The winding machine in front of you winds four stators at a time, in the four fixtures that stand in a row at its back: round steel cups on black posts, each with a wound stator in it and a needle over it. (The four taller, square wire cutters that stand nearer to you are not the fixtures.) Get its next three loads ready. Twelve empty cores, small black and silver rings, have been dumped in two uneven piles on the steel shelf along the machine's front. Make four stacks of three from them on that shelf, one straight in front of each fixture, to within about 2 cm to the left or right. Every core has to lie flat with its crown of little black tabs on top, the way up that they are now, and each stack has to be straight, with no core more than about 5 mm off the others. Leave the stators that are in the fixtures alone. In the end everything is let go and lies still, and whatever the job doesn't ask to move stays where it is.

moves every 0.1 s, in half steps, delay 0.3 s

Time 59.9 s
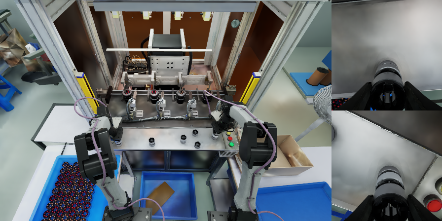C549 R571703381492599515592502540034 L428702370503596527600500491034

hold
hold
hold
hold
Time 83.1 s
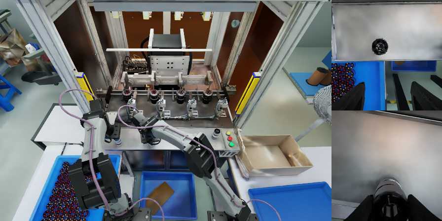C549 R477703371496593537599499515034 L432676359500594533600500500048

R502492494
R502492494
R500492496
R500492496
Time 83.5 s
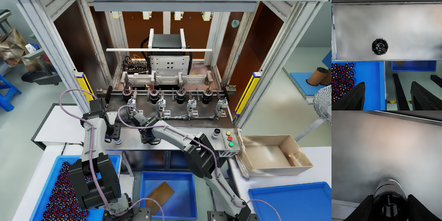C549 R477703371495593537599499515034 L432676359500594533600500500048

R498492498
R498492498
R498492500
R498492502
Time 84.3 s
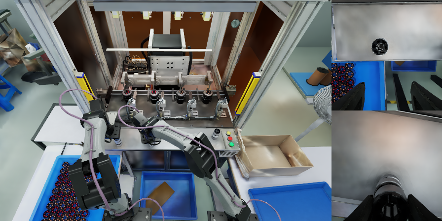C549 R477703370495593536599499515034 L432676359500594533600500500048

R496494504
R496494504
R496494504
R496494504
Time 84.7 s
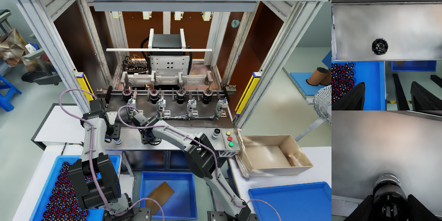C549 R477703370496594535599499515034 L432676359500594533600500500048

R496494506
R496494506
R497494508
R497494508
R499496508
R500502504
R502504504
R504506502
R504506502
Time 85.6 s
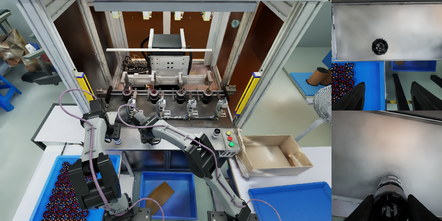C549 R477702370494593536599500515034 L432676359500594533600500500048

R504506502
R504506502
R502506502
R502506502
R502506502
R502506500
R502508500
R502508500
R502508500
R502508498
R502508498
R502508500
R502508500
R502508500
R502508500
R502508500
R500508498
R500506498
R500504500
hold
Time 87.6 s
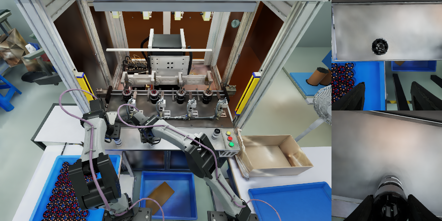C549 R476701371494593536599500516034 L432676359500594533600500500048

hold
hold
R500500500500500500516
R500500500500500500516
R500500500500500500511
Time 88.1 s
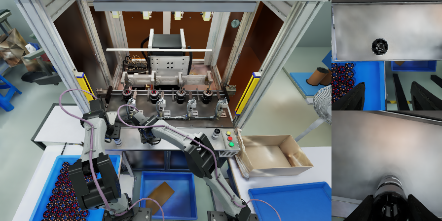C549 R477702370495593536599499516034 L432676359500594533600500500048

hold
hold
hold
hold
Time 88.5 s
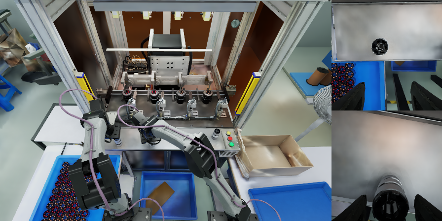C549 R477702370495593536599499516049 L432676359500594533600500500048

hold
R500450500
R500402500
R524386474
R557404439
R589430409491500493500
R589416409
R550422444504502506500
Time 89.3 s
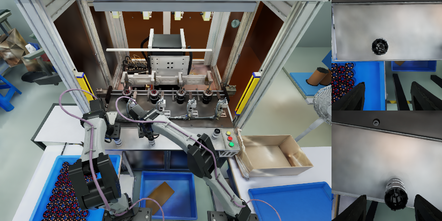C549 R474690373491591540599503516049 L432676359500594533600500500048

R522444470505502508500
R505476486
R503496488
R503496488
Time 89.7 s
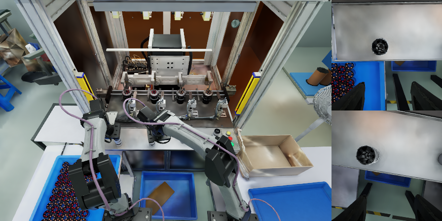C549 R488681360496593536599499516049 L432676359500594533600500500048

R503494490
R501492490
R500488494
R500484496
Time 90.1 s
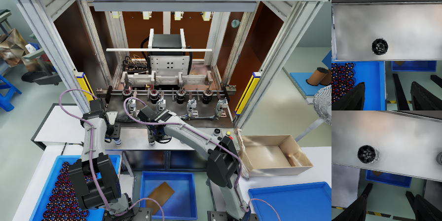C549 R489680359496593536599499515049 L432676359500594533600500500048

R498486498
R498492500
hold
hold
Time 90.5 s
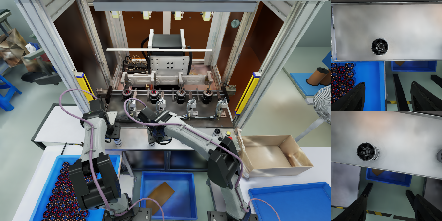C549 R489679358495593536599499515049 L432676359500594533600500500048

hold
hold
hold
hold
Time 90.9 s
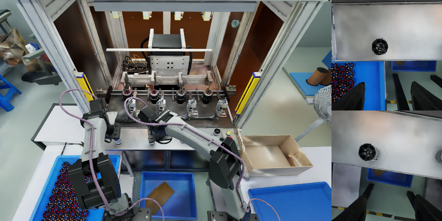C549 R489678358495593537599500515049 L432676359500594533600500500048

hold
hold
hold
hold
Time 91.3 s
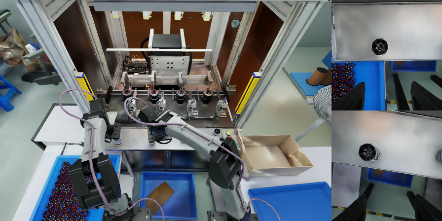C549 R489678358495593536599500515049 L432676359500594533600500500048

hold
hold
hold
hold
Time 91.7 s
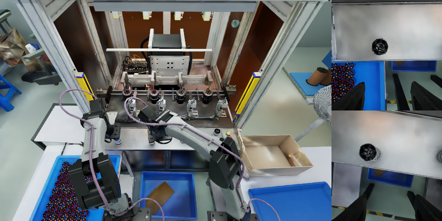C549 R489678358494593536599500515049 L432676359500594533600500500048

hold
hold
hold
hold
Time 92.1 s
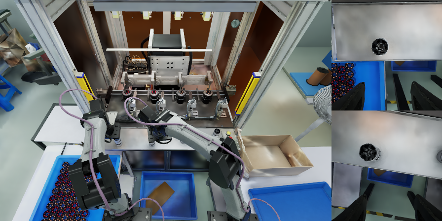C549 R489678358494593536599500515049 L432676359500594533600500500048

done
